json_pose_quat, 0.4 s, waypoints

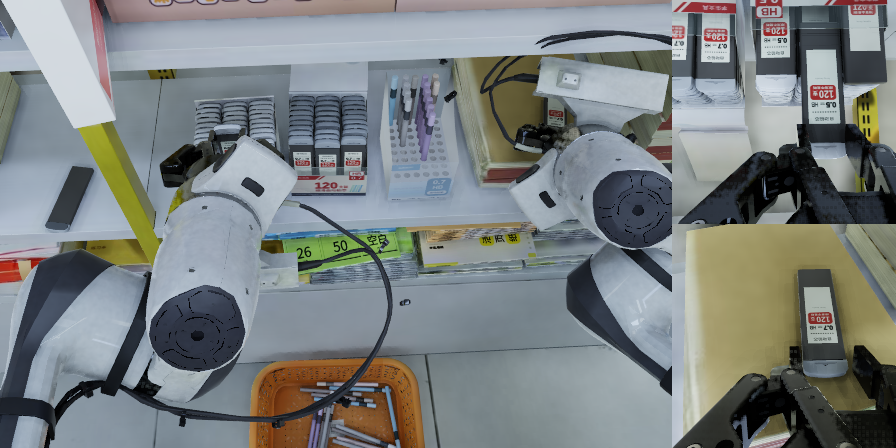R 517 -305 83, 76 -20 -62, -25 -97 1, 43. L 468 137 158, 90 4 -44, -4 100 1, 32. Camera -3 33 718, 52 -3 -85, -6 -100 0
{"right": {"position": [0.517, -0.305, 0.083], "rotation": [0.058, 0.893, -0.111, 0.432], "gripper": 0.043}, "left": {"position": [0.468, 0.137, 0.158], "rotation": [0.528, -0.016, 0.849, 0.016], "gripper": 0.032}}

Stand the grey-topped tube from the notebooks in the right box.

{"right": {"position": [0.517, -0.305, 0.084], "rotation": [0.058, 0.891, -0.112, 0.437], "gripper": 0.000}, "left": {"position": [0.471, 0.137, 0.143], "rotation": [0.524, -0.016, 0.852, 0.016], "gripper": 0.000}}
